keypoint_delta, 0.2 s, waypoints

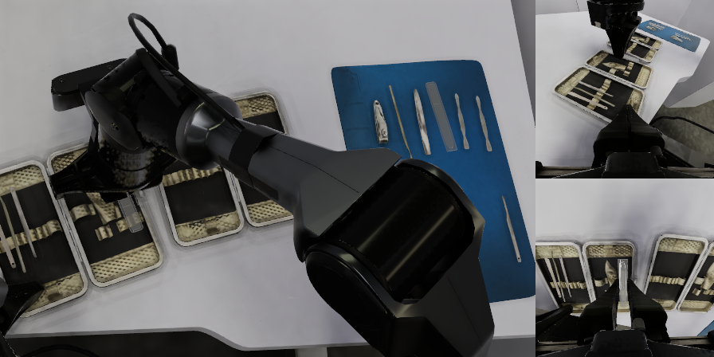R 30 817 282, -1 100 0, 91 1 41, 13. L -53 834 166, 60 60 53, 72 -11 -68, 0. Camera 851, 21 92 34, 97 -22 0

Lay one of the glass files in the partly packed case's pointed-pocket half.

R501497500510499505486499494 L498504500495509496494509495
